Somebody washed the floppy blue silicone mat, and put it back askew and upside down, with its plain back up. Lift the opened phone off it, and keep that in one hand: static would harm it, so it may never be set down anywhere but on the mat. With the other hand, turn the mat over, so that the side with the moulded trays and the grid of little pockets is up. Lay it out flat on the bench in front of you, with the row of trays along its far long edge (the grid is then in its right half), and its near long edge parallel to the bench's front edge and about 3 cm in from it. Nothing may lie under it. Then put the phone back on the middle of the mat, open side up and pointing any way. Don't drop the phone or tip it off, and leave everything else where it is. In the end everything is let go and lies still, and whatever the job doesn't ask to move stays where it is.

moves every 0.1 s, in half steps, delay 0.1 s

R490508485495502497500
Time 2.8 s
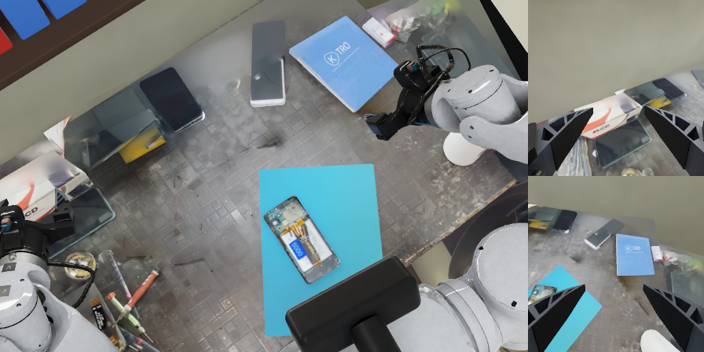C573 R551771369461583540572500569089e638689304 L400765323480557579597504522090e469761226

R480518470492504493500
R458532444485502489500
R445548421477504483500
R434554408474504481500
R428554403473504483500
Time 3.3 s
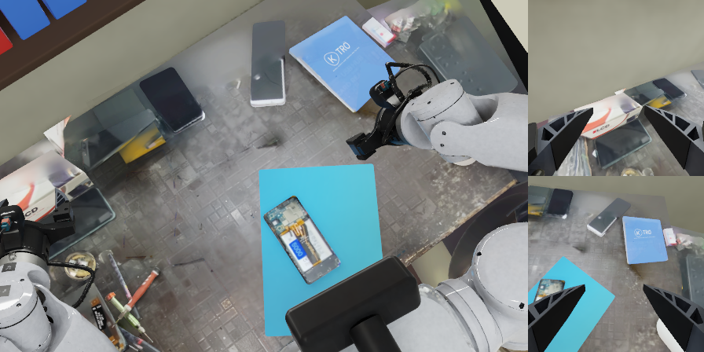C573 R543779357474591531577500564089e631695316 L400765323480557579597504522090e469761226

R430556404474506481500
R432558405474506481500
R433556406472506480500
R436556409472506480500
R443550425481504485500
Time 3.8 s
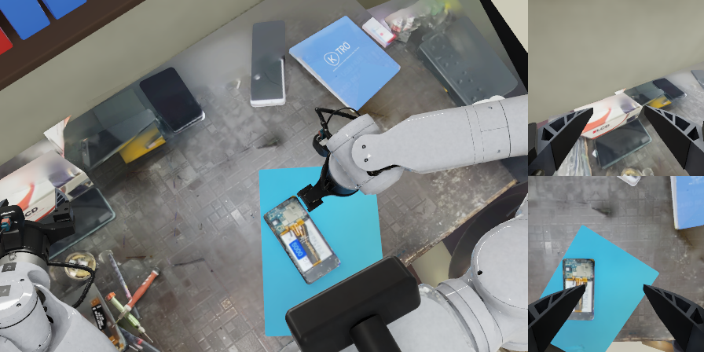C573 R527793332493599509582501557089e608709336 L400765323480557579597504522090e469761226

R456544439486504488500
R462544445492502493500e430520518
R464548450e436516512
R474540460
R481532469
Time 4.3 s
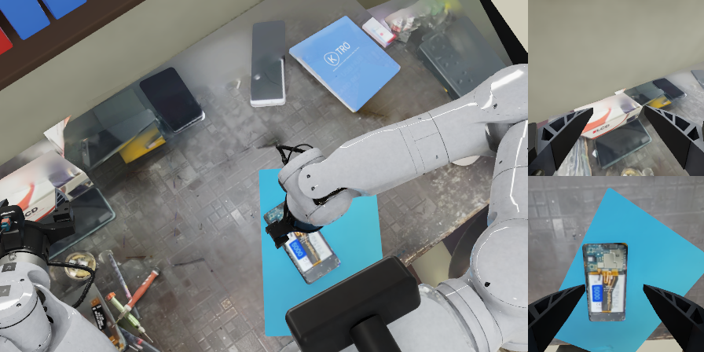C573 R516804318500600501584500555089e588717342 L400765323480557579597504522090e469761226

R491518483
R498506495e491494504
Re495490504
hold
hold
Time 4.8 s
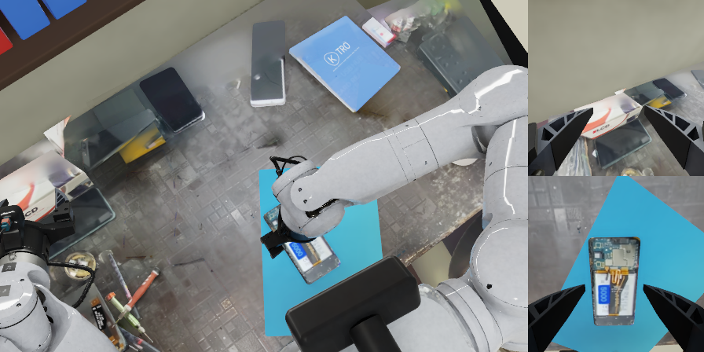C573 R515807315500600500584500555089e584719343 L400765323480557579597504522090e469761226

hold
R498504499
R499506497
R501508498
R504510497
R504510497e494486506
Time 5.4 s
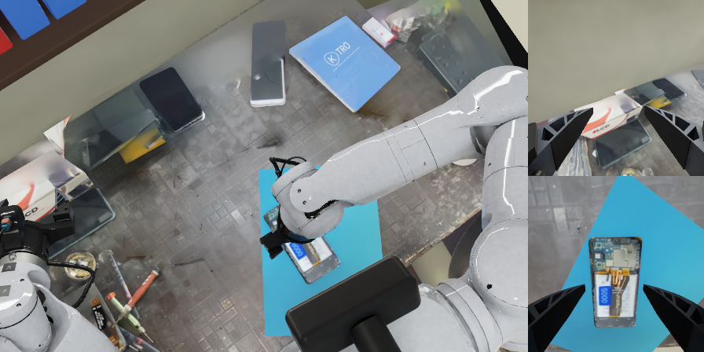C573 R514808315500600500584500555089e584719343 L400765323480557579597504522090e469761226

R502510497e492484507
R501506503
R502508501
R499508502
R500506500
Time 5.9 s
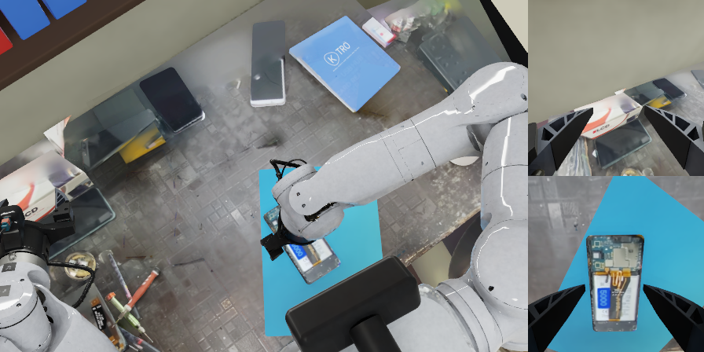C573 R515811315500600500584500555089e582718343 L400765323480557579597504522090e469761226

R501506498
R503508499e495490504
R503508499e495490504
R501506503
R500508500
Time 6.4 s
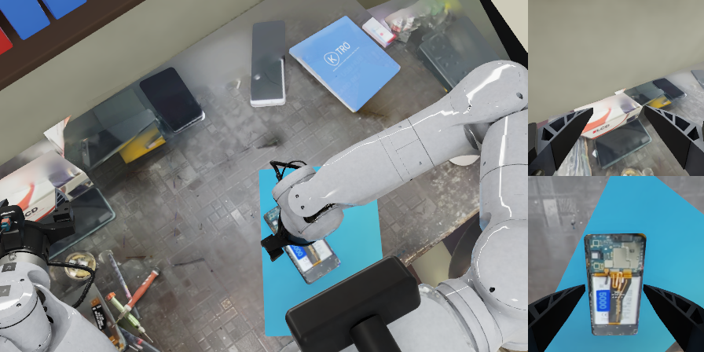C573 R515812314500600500584500555089e581717344 L400765323480557579597504522090e469761226

R500500500
hold
R500500500
R503498499
R503496499
R503496499
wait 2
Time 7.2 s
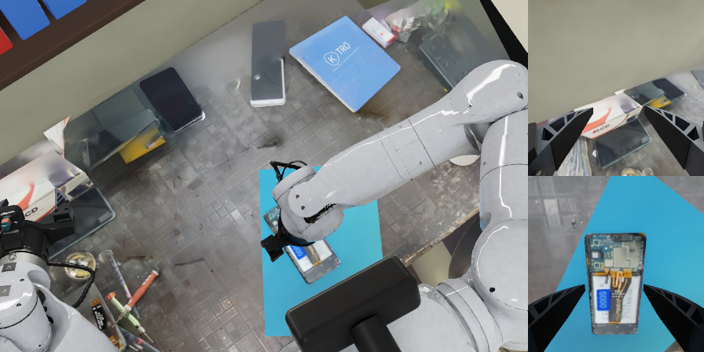C573 R515812314500600500584500555090e581717344 L400765323480557579597504522090e469761226

hold
R502498501
R500498500
R500498500500500500473
R500498500500500500473
R500498500500500500485
R500500500500500500489
R500500500500500500489
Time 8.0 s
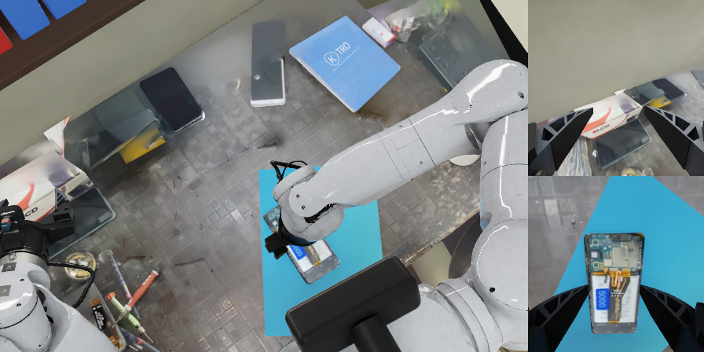C573 R515811314500600500584500555074e582717344 L400765323480557579597504522090e469761225

R500500500500500500489
L520506504499510502500
L538512510497518501500
L574526516495532502492e501500489
L597534522493546505492e497498485
R500482500e496480507 L611542523491550504490
R500462500e499470511 L614542522489552503494
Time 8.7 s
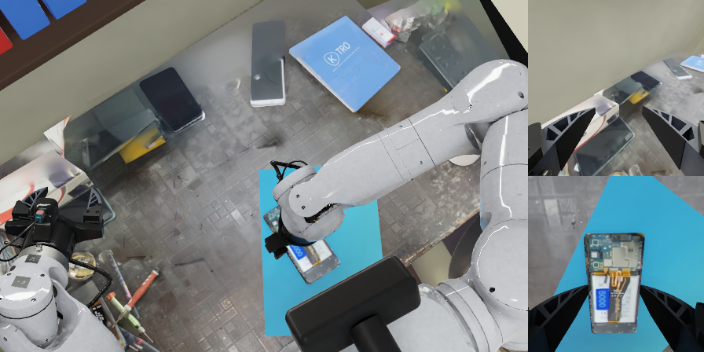C573 R515811314500600500584500555074e582716344 L417770327500560580600508494082e468761223

R499436506 L619542525489554503491
R505420512 L618540527491556504493e445484492
R520426543 L618538527491556504490e436482501
R537442569 L613542524489554508493
R551460593e576444487 L615538528492556507491
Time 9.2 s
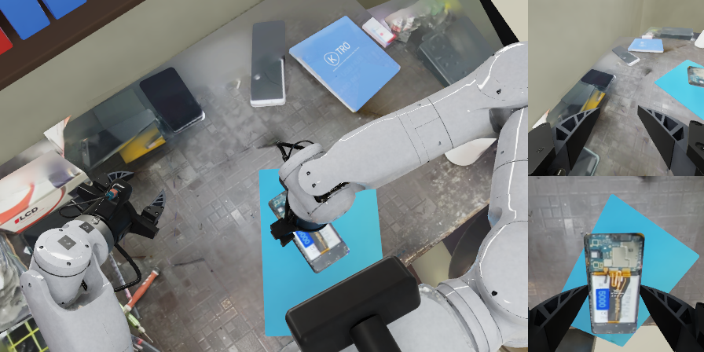C573 R519795319501600500583500556074e588706345 L449781334536567565584508446067e457758223

R555470599e575450480 L614534529493556505493e448480556
R562476606 L612534528493554505490e447476567
R563476604 L608536528492554507493
R562476606 L612534528493554505491
R562476606 L614530534494554506493
